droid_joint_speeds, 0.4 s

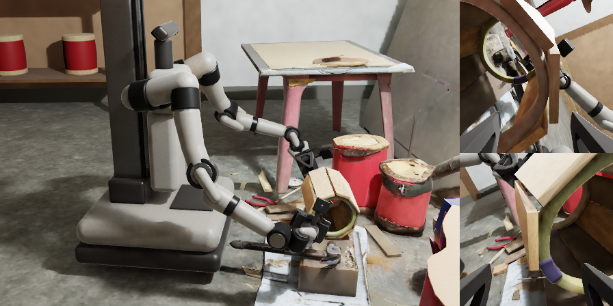R joints -12 18 -3 -54 22 -6 -94, 527 -120 211, 9 100 -1, 93 -8 -36, 69. L joints -15 31 -7 -69 45 50 -77, 537 160 252, 24 -97 -4, -39 -14 91, 53. Torso joints 35. Base. Camera 447 -1591 957, -12 93 -34, 99 13 0

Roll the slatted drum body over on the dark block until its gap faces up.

[-0.02, -0.13, -0.13, -0.05, -0.03, 0.01, 0.17, 0.24, 0.52, 0.45, 0.30, -0.98, 0.77, 0.25, 1.27, 0.40, 0.000, 0.000, 0.000, 0.000]
